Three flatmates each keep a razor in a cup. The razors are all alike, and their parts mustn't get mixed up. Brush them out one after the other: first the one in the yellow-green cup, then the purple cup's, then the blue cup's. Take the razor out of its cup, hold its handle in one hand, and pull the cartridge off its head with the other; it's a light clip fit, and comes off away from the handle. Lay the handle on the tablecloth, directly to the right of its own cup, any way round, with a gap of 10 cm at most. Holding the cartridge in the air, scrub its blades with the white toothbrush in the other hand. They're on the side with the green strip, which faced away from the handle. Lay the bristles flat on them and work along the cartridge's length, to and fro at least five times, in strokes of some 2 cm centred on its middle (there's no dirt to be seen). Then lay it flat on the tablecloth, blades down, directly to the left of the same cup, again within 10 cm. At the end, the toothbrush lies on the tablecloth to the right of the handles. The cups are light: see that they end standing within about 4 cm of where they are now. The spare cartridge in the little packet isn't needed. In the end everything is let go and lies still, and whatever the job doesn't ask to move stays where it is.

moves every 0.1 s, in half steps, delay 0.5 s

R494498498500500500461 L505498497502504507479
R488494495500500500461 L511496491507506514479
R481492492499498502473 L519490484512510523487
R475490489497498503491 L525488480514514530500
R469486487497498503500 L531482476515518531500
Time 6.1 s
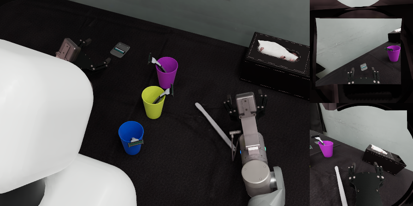C553 R559713418503510599597474500073e552689273 L459713457562511578572531438074e372685342

R465482483497496503500 L536482473515518531500
R465482483496496505500 L538484472517518530500
R466482484 L538484472517520530500
R465482486497498503500 L533486473517520530500
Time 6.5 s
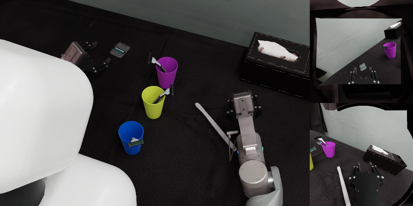C553 R555712417502511599597475501035e552689271 L462712454565516575562546436053e369682344

R463484484496496505500 L533484473518520528500
R466482484498496506500 L533486473519522527500
R469482484 L532486475519522527500
R469484487497498503500 L531488476519522527500
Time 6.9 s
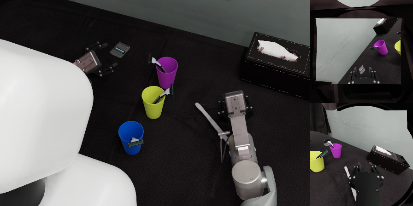C553 R548709414500514599597477503034e552688268 L469710448570524568540566436053e366678348

R468484485495496503500 L531488476519522527500
R469482487497496503500 L529488478519522524500
R471482488497498503500 L529486478519524524500
R472484487496498505500 L527488478519524524500
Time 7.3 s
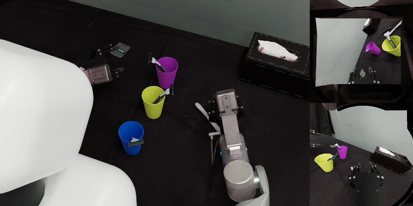C553 R541705411497516599598480506034e552688265 L476708443574530560514580442053e364674353

R469482487496496505500 L527488481520524523500
R474484488 L527490478520526523500
R475482489497498503500 L525490480521526521500
R474484488496496505500 L524490481520526520500
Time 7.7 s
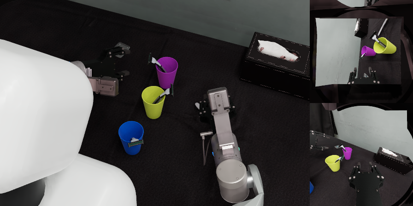C553 R536703409495518598598482508034e552688263 L481706439576536553492587451053e364671357

R475482489 L524492481520526520500
R477484490497498503500 L522490487521528518500
R475486489496498505500 L520494486521528518500
R475484489498498506500 L519494487521526518500
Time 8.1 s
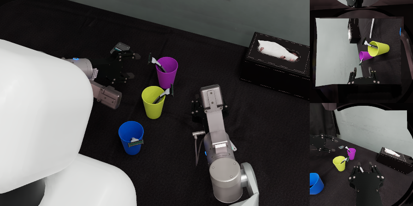C553 R530700406493521597598485511034e552687262 L486705434579543545469590468053e365668362

R477484490498496506500 L521494484520528517500
R479484490 L519492487521528515500
R481484492497498503500 L518494489521528515500
R481486492495498503500 L518494489521530515500
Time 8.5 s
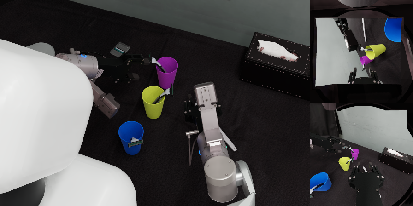C553 R525697404490524597598488513034e552687261 L491703430580548535452587490053e367664367

R481482494496498505500 L519494490521530513500
R481478494499498504500 L516494490519530511500
R480480493497498503500 L515494489519532511500
R474478491497498503500 L515494492521532510500
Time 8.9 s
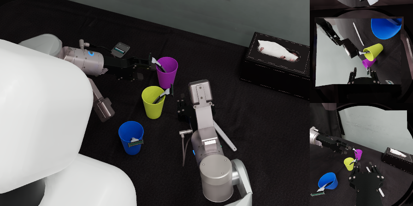C553 R521694402488525596598491515034e551688261 L495703426580553526442580515053e370662371

R469472490499498504500 L514494493521530510500
R469474490497496503500 L514496493521530510500
R474476491497496503500 L514494493520532507500
R485484495 L507496498512518505500
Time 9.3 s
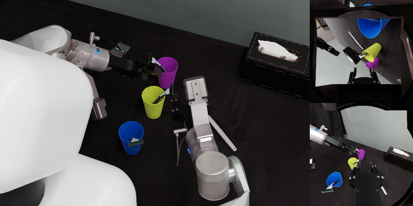C553 R516692400485529594598495517034e550688261 L499702423580559515442569543053e374658376

R485486495499498504500 L504498498512518505500
R484488494 L507500492516526506500
R490486497 L507498498510518503500
R490490497497498503500 L507498498510520503500
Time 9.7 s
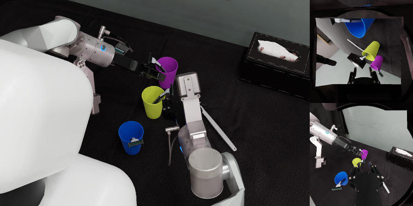C553 R511688398483531594598497519034e549689262 L501701421578562507449558563053e378655380

R488490495495498503500 L507500495515528505500
R494486500 L504498498511518502500
R494488500 L503498500511520502500
R494492498499500502500 L503500497516530503500
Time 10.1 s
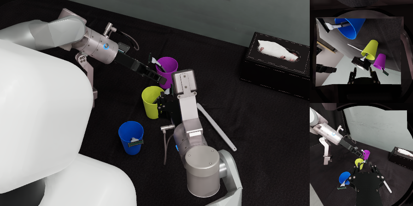C553 R508686397481531593598499520034e548690263 L503701420577564500459549577053e381652383

R494494498 L506496500519534503500
R499494502 L506496500518534500500
R502494501 L506498500516526500500
R502496501 L504500501510518501500
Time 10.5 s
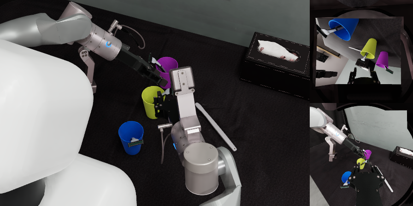C553 R507685396480534592598501521034e547691264 L503701418575566493473541587053e385648386

L503498500504510501500
hold
hold
hold
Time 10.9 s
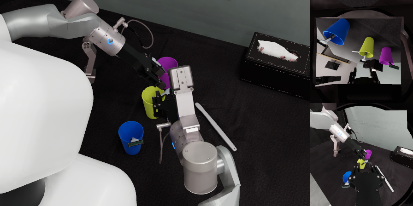C553 R506684396479534592598502521034e547691265 L504700418572568485492530595053e389644388

hold
L506510500
L513522498
L518532494
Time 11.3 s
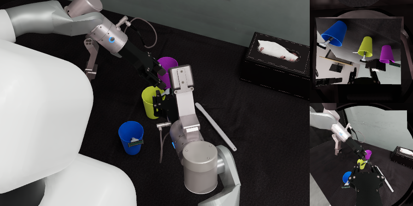C553 R506684396480534592598502521034e547691265 L505700418571568482498527596053e392642389

L520540496500498503500
L520536496
L516530493
L511522496
L507518498
L504510501
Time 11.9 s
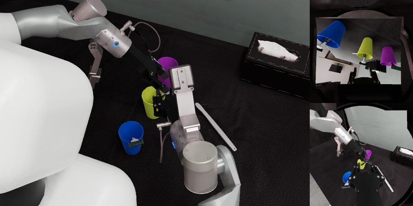C553 R506684396480534592598502521034e547691265 L508706417570569483497526596053e395644389

L503506500
L500502500501500498460
L500502500501500498460
L498502499500500500460
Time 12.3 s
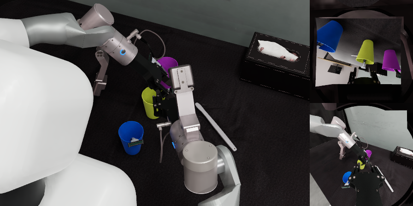C553 R506684396480534592598502521034e547691265 L511710416570569483497527596053e398646389

L500500500500500500462
L500500500500500500462
L500500500500500500462
hold
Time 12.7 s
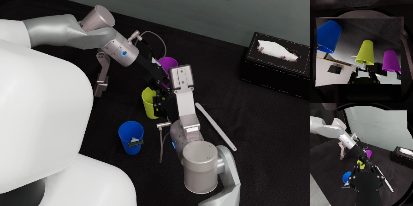C553 R506684396480534592598502521034e547691265 L511711416570569483497526596039e398646389

hold
L500492500
L502482501
L503462505
L505448510498498499490
L501432517492490493490
L500424521485484490490
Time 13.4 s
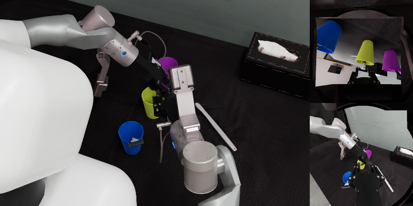C553 R506684396480534592598502521034e547691265 L511711416570569483497526596039e398646389

L495424525479478487490
L493426523478476486490
L490436515475476486490
L489442509473478485490
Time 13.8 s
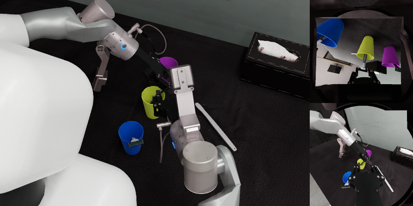C553 R506684396480534592598502521034e547691265 L511702418571568483495530595039e396644390

L489456498473480485490
L488468490473480485490
L490482484472480487490
L493492484472480487490
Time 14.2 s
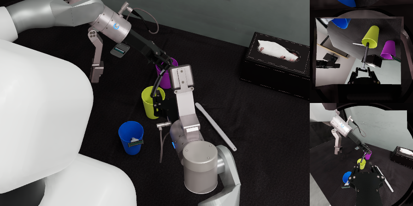C553 R506684396480534592598502521034e547691265 L510689422579560485484544588039e392644389

L496496486470482485490
L496498486470484485490
L496498489470484485490
L498498490469486484490
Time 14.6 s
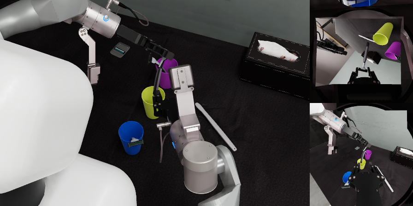C553 R506684396480534592598502521034e547691265 L508681421587548487476563574039e385648386

L497500495469486484490
L498500496469486484490
L498500496476490488490
L498500496482494493490
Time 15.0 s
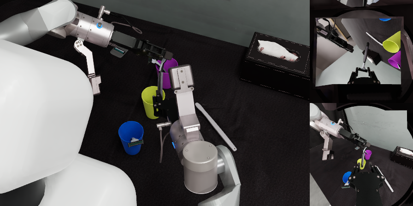C553 R506684396480534592598502521034e547691265 L507680418593535490475582552039e379655381

L498498499491496495490
hold
L499496502
L500494503
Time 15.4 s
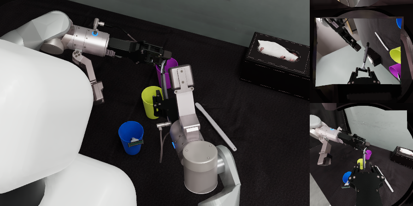C553 R506684396480534592598502521034e547691265 L507679416597523492480592533039e377659377

L500494503
L502496501
hold
hold
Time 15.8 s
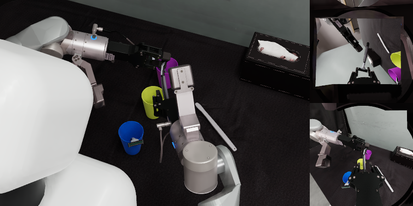C553 R506684396480534592598502521034e547691265 L507680416598521493482595527039e376661376

hold
R498504509502498501500
R496508517
R496514523500496500500
R494514526500494503500
R496512526
R495512522
R494508516
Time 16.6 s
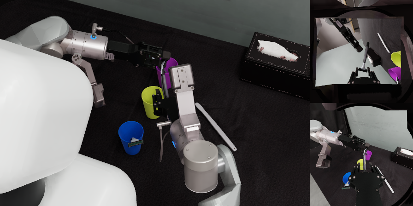C553 R506684397479533592598502522034e547691266 L507680416598520493482595527039e376661376

R495506512
R498504506498500499466
R499504502498500499466
R500504500500500500479
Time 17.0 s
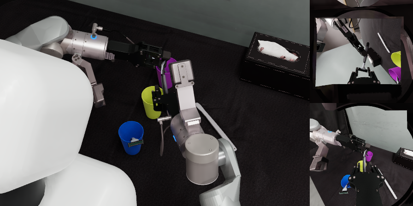C553 R505686402476533592597503524034e547692270 L507679416598520493482595527039e376661376

R499502502500500500488
R498504499500500500488
R498504499500500500488
hold
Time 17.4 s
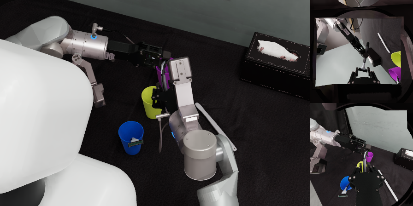C553 R504686404476533591597503524017e547692272 L507679416598520493482595527039e376661376

hold
hold
hold
L502500504
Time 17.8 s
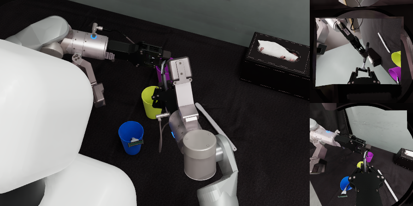C553 R504686404477533592597503524012e547692272 L507679416598520493483595527039e376661376

L503498505
L507496511
L510496513
L508496512
R503496503 L505498510
R503496503 L505498512
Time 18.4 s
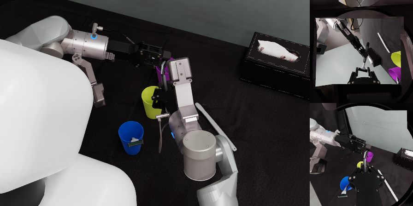C553 R504687404477533592597503524012e547692272 L507680416598520493482595527039e377661376

R503496503 L507498511
R502498501 L505500510
L502502504
hold
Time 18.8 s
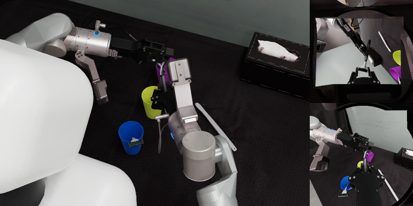C553 R504687404476533591597503524012e547692272 L509679418598520493483595527039e379661377

hold
hold
R505510497
R511522493
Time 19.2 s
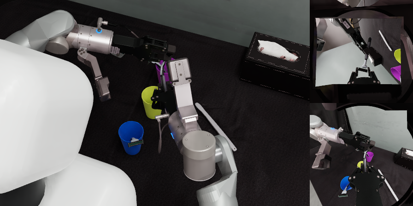C553 R504687404476533591597503524012e547692271 L510678420598520493483595527039e380660378

R520550496
R525568498496500499490
R520558498
R519556503490498497490
R520564507485498495490
R528572511484500494490
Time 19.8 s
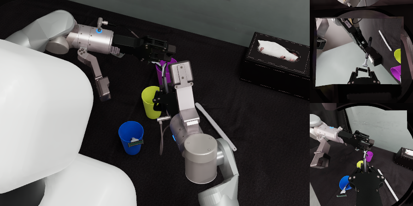C553 R506690404476531592597503524012e548691270 L510678420598520493483595527039e380660378

R515544507490498497490
R515546507484498494490 L500502500494500500490
R518560510478498492490 L498502499489498501490
R518558513480498493490 L500502497489498501490
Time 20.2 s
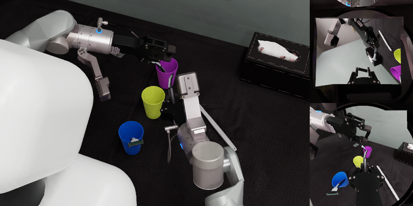C553 R511703405477538589597503524012e549690269 L510678420598520493483595527039e380660378

R515558513475498492490 L498504493477498499490
R516564511469496490490 L497506492466496500490
R512554510467496490490 L492514491462496502490
R511544509468496488490 L492514488462498502490
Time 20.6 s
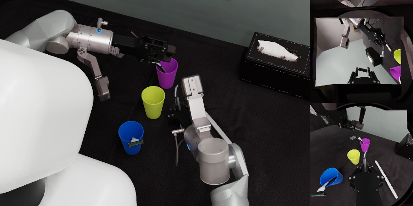C553 R515715407478550584597502524012e551690273 L510679420598520493482595524039e380661378

R501528508475496492490 L490520487462496502490
R500522506481498494490 L490522484462496502490
R497510503491498498515 L488526480463498503490
R497502500498498499515e512490508 L488526477463498503490
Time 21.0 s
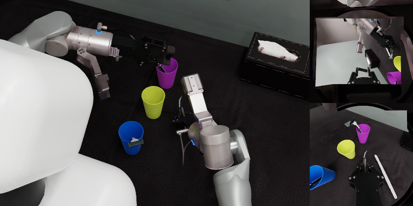C553 R518726408480566573597501526012e552689281 L509680419598519491482598506039e380661377

R497502497500500500513e516488503 L488528477461498503490
L488528477461498503490
R506490500 L488524480463496503490
R510478503500496500500 L488524480462498504490
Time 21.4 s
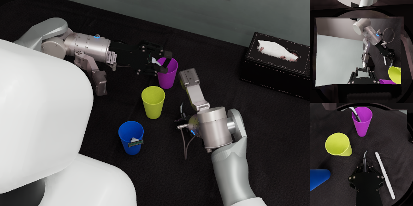C553 R519732409483578560596500527014e552687291 L507683415598516488481595475039e378663375

R525468511504492501500 L491522479462500504490
R536468513506488502500 L490522484462498504490
R541480511506488502500 L490522487462498504490
R539486510509486502500e547456498 L492520485462498504490
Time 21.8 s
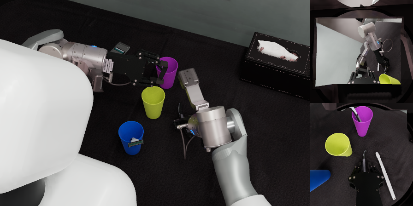C553 R519732409483578560596500527026e554685292 L505688412598515486480585452039e377664374

R533494507509486502500e539460497 L493516486462498504490
R534500506506486502500 L492516485462500504490
R519504503502492501500 L495508490479500503490
R520504504504494501500 L495510493479500503490
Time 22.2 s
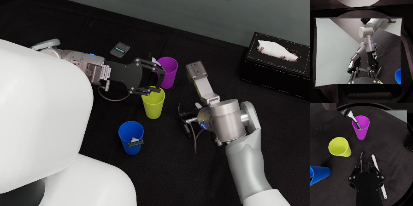C553 R524726412476575562593501536026e560680293 L503692408598513483479566427039e375665372

R515504505507490504500 L497508492470500504490
R521506503504494501500 L497510495478498505490
R517506502504494501500 L498506493476500503490
R513506503507490504500 L498504490466500503490
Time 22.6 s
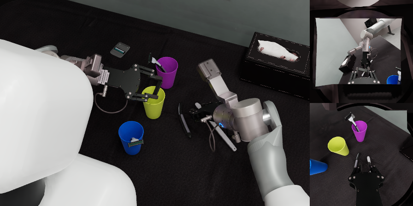C553 R529725413468571563590501544026e566674292 L502695406598512481478547414039e374666371

R514508502504494501500 L498504496477500502490
R514508502502496501500 L498504496477500502490
R509504502503496503500 L498502496466500505490
R513506503 L498504496470500504490
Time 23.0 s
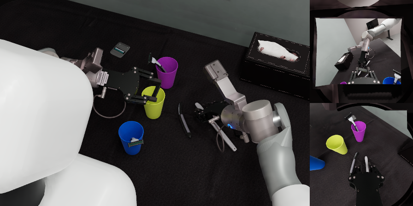C553 R531725414463568563586500550026e568672292 L501696405597511480478532408039e374666371

R507504501 L498502499480500502490
R504502501 L498502499461498509490
L500498500439494513490
L500496497420492516490
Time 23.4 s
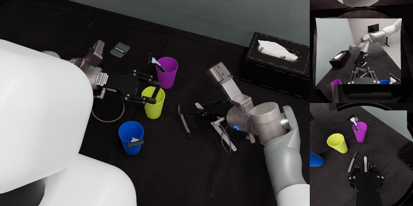C553 R533725415458565564583500555026e568671292 L501697403597509478477508403039e374667370

L500496494407492520490
L500496497402492522490
L501494498402492522490
L501496498401492520490
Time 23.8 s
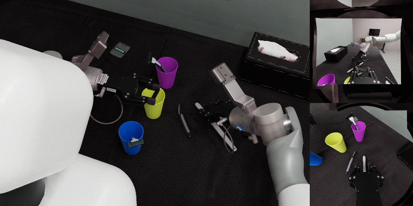C553 R534726415458565564583500555026e568671293 L501698404597509477479484404039e375667370

L500496500401492520490
L500498500416494518490
L500498500433494514490
L500498500465496507490
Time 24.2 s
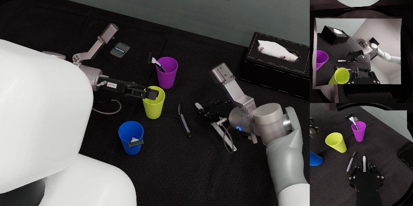C553 R534726415458564564583500555026e568671293 L500698403597509478493423437039e375668369

L500500500492500501490
hold
L502496501
L501494498
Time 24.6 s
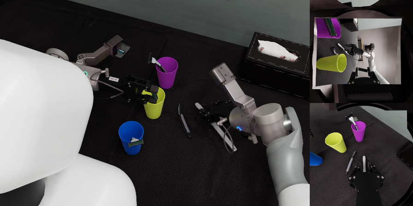C553 R534726415458564564583500555026e568671293 L501697403597508478510401506039e377670369

L501494498
L500496500
hold
hold
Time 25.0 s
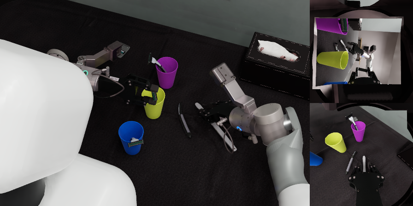C553 R534726415458564564583500555026e568671293 L500698403597509478511401509039e377670369

R500516500
R498532499
R495536496
R495530496
